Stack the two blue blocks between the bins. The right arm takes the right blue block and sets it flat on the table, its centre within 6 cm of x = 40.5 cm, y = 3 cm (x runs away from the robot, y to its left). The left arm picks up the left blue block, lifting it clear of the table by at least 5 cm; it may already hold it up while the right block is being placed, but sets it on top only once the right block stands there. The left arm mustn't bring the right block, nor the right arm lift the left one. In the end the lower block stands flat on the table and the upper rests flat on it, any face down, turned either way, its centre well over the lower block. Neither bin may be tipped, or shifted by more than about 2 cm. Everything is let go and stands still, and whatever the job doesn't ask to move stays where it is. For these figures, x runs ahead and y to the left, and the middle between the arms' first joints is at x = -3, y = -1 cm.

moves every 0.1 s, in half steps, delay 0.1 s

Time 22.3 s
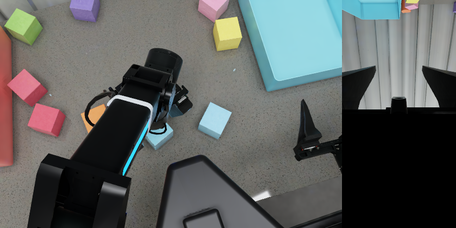C574 R565650300476514596403498476084 L493695294498600501424499435083

L501542504
L501528504
L501522504
L499524502
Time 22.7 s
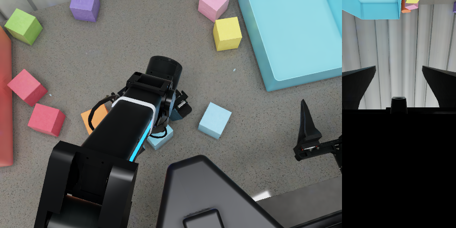C574 R565650300476514596403498476084 L493702294498600502424500435083

L498524499
L499520502
L499512504
L499512502
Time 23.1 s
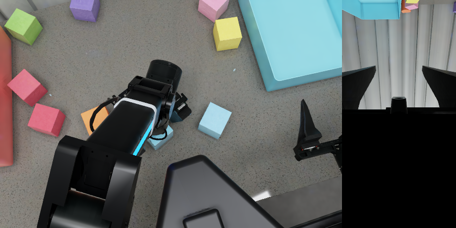C574 R565650300476514596403498476084 L493706294498600502424500435083

L499514502
L500518500
L498514499
L499508502500498500460
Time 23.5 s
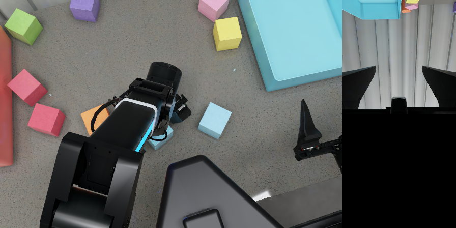C574 R565650300476514596403498476084 L493708294498600502424500435083

L499504502500498500460
L499502502500498500460
L499502502500498500460
L499502502500500500460
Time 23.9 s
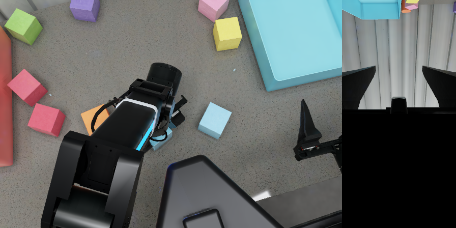C574 R565650300476514596403498476084 L493709294498600502424500434048

L499500502500500500460
L500500500502500501460
hold
hold
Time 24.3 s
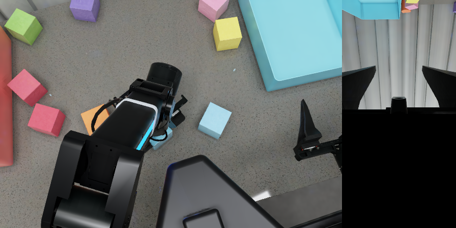C574 R565650300476514596403498476084 L493709294498600502425500434048

hold
hold
R482514502490494492500 L498468499
R464526507481486483500 L498438499
R471514505486488487500 L499444504
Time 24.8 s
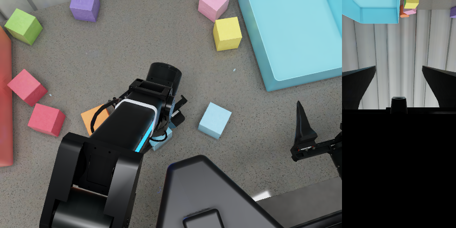C574 R563654299474521594404500473084 L493706294498600502425500434048

R474502508491490489500 L490446503
R470508509487490487500 L480440495497498501490
R468512508486488485500 L477428499
R463518510484486484500 L461442502500498500490
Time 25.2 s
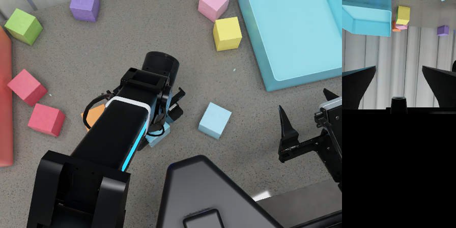C574 R557658300469535588407505465084 L491695294498600502426500433048

R454524512479482480500 L444462496500496500490
R449528512477480480500 L435478492500494500490
R449530512478482478500 L436486495500496500490
R450532510476482477500 L440492496500496500490
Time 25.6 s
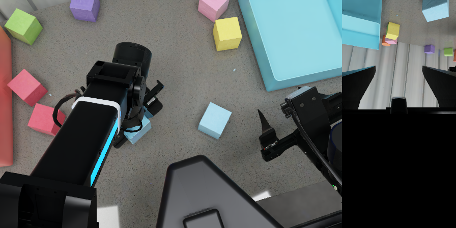C574 R548665301465553577413512452084 L480688294498600502429500429048

R452534511474482476500 L440496496500496500490
R455540508472480478500 L438496496501496498490
R456544506472480478500 L437496498
R454546503472478478500 L439496500503498499490
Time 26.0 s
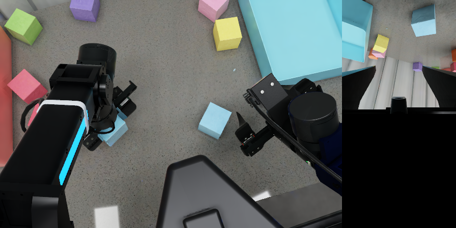C574 R540673303467571562421515440084 L468687292498600501432499426048

R454548503472478478500 L441496501503496499490
R457550502472478478500 L441496501503496499490
R462550500472480478500 L443496500503496499490
R476534496479486487500 L465494503
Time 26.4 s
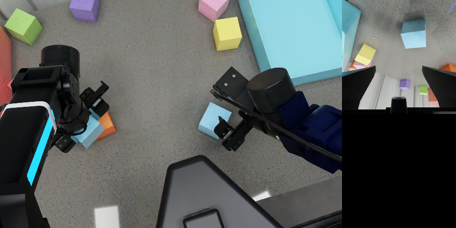C574 R532682305472585544432515428084 L456687292497600501436499423048

R483530494481488487500 L473494504
R484530497481486487500 L473496504503500497490
R485530495481486487500 L470496502
R492520493486490491500 L480496504
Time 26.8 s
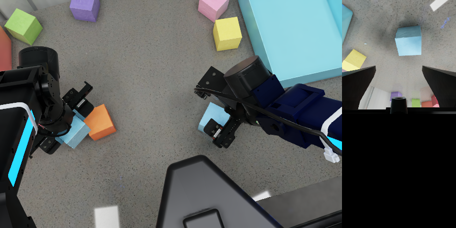C574 R529687305477592532440512421084 L449687291498600501438500422048

R494518494484490490500 L486498504501500498490
R493518496482490490500 L490498503
R494520492482490490500 L487500502501498498490
R499520491483490488500 L489500502
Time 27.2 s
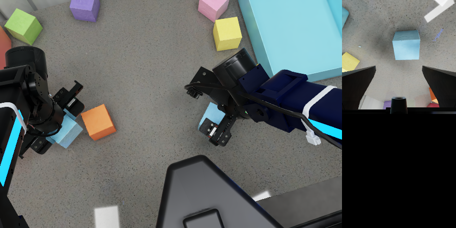C574 R527690305482596523445509417084 L445687291498600501439500421048

R498514493488492492500 L494500504
R501514492482490490500
R500516494477486486500
R501516490477488486500
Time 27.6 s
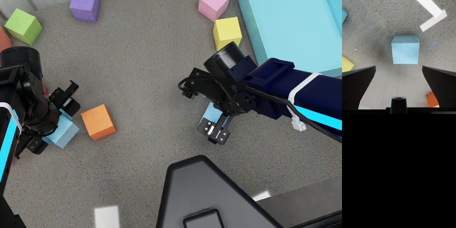C574 R527692305488598514450506413084 L444687291498600501440500420048

R503510486486492491500
R502506488491496497500
R500504494
R500504494
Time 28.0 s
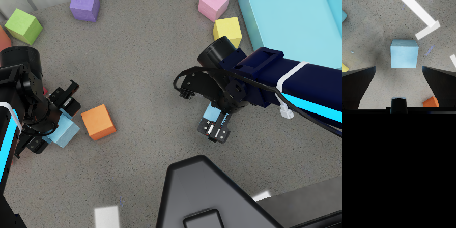C574 R527694305492599508454503411084 L444687292499600502439501421048

R500504494
R500504494
R499502496
hold
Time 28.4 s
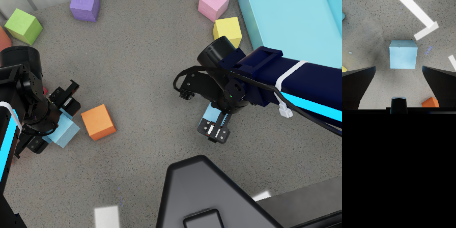C574 R527694304492600506455502411084 L444687292499600502439501421048

hold
hold
hold
R496518494502502501500
R492536491
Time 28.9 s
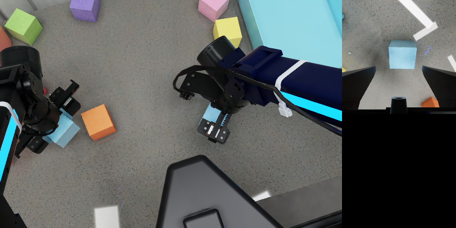C574 R527694304492600505455501411084 L444687292499600502439501421048

R492552491
R496554499
R497552503
R499548504
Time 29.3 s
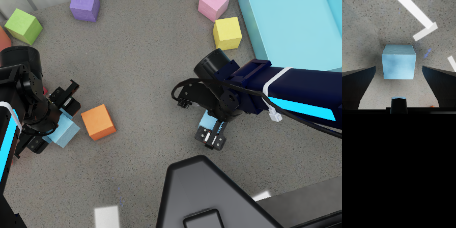C574 R527704302492600505455501411084 L444687292499600502439501421048

R499540504
R499534504
R499518504502502501460
R501508503502502501460
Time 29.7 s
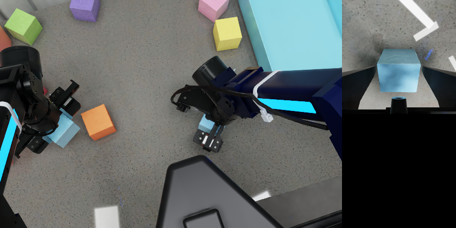C574 R526711302492600505454501411077 L444687292499600502439501421048

R502502501502502501460
R502502501502502501460
R502502501501502498460
R502500501501502498460
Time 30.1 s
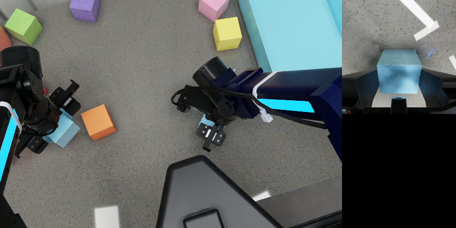C574 R526711302491599506454501411053 L444687292499600502439501421048

R502478501
R500454500
R488428504
R477416507
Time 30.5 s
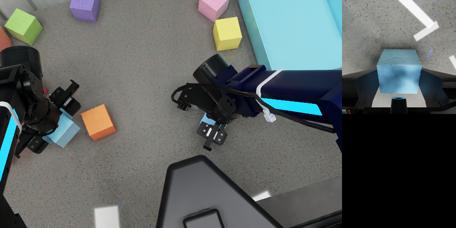C574 R526706303492599506453501412053 L444687292499600502439501421048

R463420509
R454428510
R472458503
R495488496
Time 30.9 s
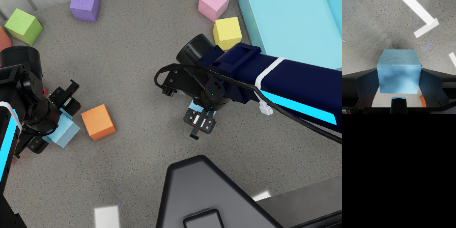C574 R518692305491599507454502411052 L444687292499600502439501421048

R508502496
hold
hold
hold
hold
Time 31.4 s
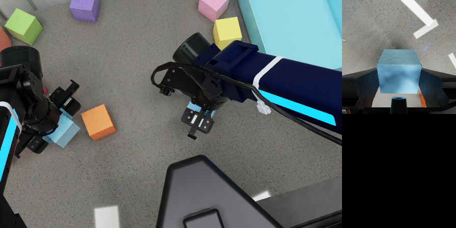C574 R518691305492599506454502411052 L444687292499600502439501421048

hold
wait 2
R474498508499504502490
R451498515499510502490
R433500515502512501490
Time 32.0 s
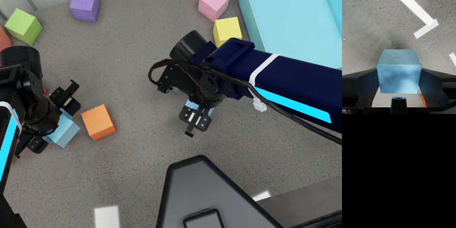C574 R515691307492599506452502412052 L444687292499600502439501421048

R434504513500512500490
R436508514498514499490
R438508515498514499490
R439512513500514500490
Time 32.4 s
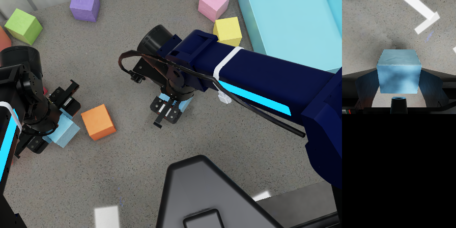C574 R502692310492599508445502417052 L444687292499600502439501421048

R439518513501514498490
R442526514499514497490
R445534513499514497490
R459548509498514499490
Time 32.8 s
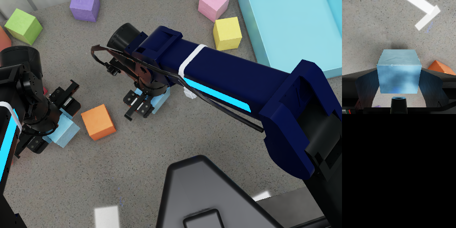C574 R489696314492599508438502422052 L444687292499600502439501421048

R468558506500514500490
R482560504500510500490
R489556502
R493542502
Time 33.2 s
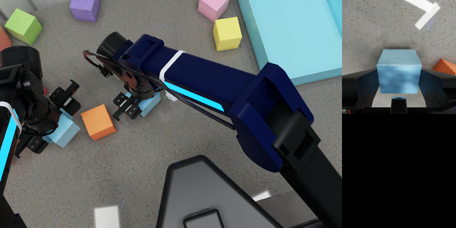C574 R484707314494600507432501426052 L444687292499600502439501421048

R495532502
R497522501
R500514500
R500508500501498498533
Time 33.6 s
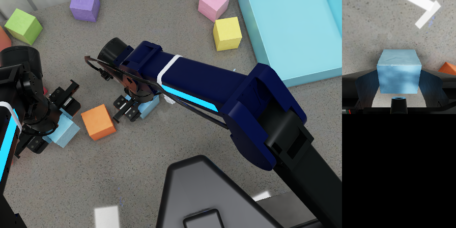C574 R484711315493599508432501427052 L444687292499600502439501421048

R500504500501500498533
R503502499501500498525
R501498498500498500506
R501468498
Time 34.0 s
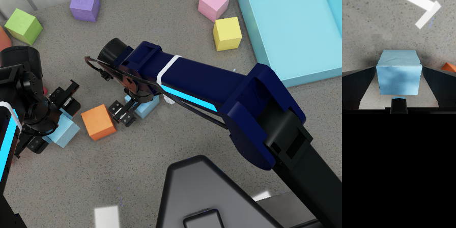C574 R484712315494599508432502427083 L444687292499600502439501421048

R501438498
R500442500
R512444502 L514500507
R529444495 L528500516
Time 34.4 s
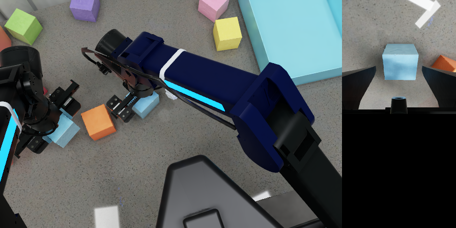C574 R484703315493599508432502427083 L444687292499600502439501421048

R539434498 L536500519
R546438503 L538502519
R555448500 L536502519497500501490
R560454497 L538502519
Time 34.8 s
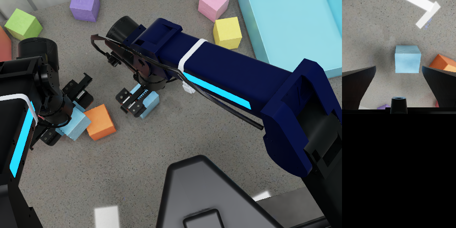C574 R492692315494599509431502427083 L451687296499600502438501422048

R559452499 L537500517
R559452499 L535500516
R559454499 L534500518499500502490
R560454497 L534502518
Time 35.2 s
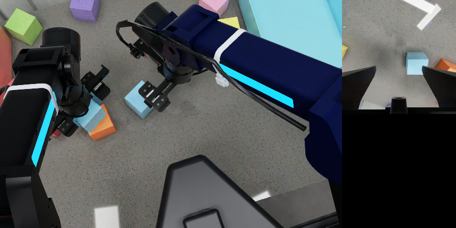C574 R504683316494599509431502427083 L459687300499600502437501422048

R560454497 L534502518
R560454497 L534502518
R560454497 L534502518
R561454495 L534504518497500503490
